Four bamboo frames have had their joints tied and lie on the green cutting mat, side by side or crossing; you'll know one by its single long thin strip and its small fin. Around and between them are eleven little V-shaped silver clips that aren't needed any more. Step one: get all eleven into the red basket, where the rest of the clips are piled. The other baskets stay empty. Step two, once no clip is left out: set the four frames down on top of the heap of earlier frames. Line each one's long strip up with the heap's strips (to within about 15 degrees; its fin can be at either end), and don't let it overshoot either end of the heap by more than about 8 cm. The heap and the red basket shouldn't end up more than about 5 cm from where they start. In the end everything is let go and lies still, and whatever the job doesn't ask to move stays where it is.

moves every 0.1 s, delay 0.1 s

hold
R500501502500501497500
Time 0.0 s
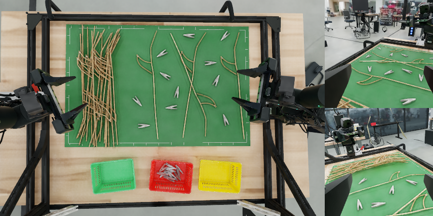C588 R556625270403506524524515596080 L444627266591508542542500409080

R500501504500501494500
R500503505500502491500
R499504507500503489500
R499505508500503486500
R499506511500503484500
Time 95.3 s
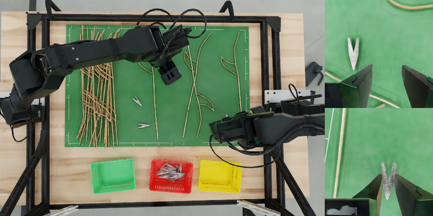C588 R568665242502600502406503467013 L504665302524597511552497415031

L488502522
L496501508
hold
hold
hold
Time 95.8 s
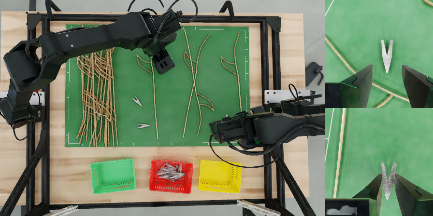C588 R568665242502600502406503467013 L501666307523597512551498414031

hold
R497498498500501500490
R487495494499504502490
R474492487499507504490
R462489479498510506490
R453487471497512507490
R447486465496514508490
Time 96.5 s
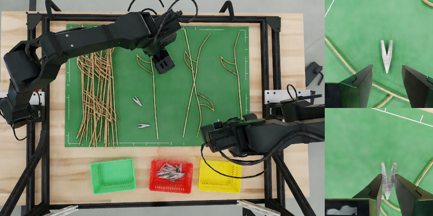C588 R554661234495600501402495479013 L501666307523597512551498414031

R443485458494515509490
R444487453492516509490
R446489448491516508490
R452491447491516507490
R457493447490514506490
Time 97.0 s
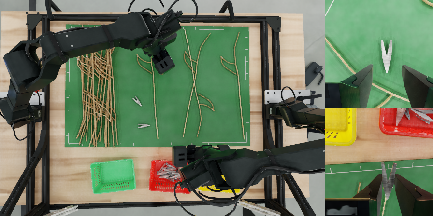C588 R526656209479597492402479508013 L501666307523597512551498414031

R465495451490512505490
R473497458491511503490
R481498467493508502490
R489499480496505501490
R496500492
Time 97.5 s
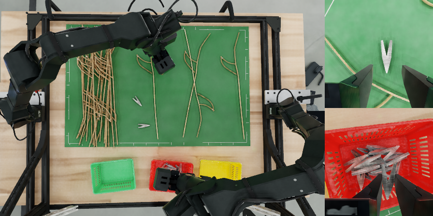C588 R514655191471594484407476526013 L501666307523597512551498414031

hold
hold
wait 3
R501504499 L504502502
R500509500 L507505504500499501500
R500511500 L509506504500498501500
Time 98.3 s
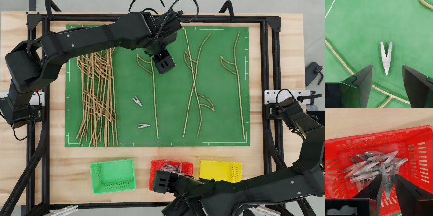C588 R514656190471594484407476527013 L502666308523597512551498414031

R500511500500499500490 L508508504
R500510500 L506510503
R500510500 L503511502
R501510500 L501512501
R500510500 L499513500
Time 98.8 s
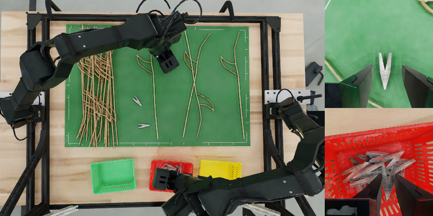C588 R514661190471594484407476526013 L505671309523597512552498415031

R500507500 L499509500
R500503501500500500520 L500504500500499500469
R500501500500500500520 L500501501500499500469
R500500500500500500516 L500501500500500500481
L500500500500500500488
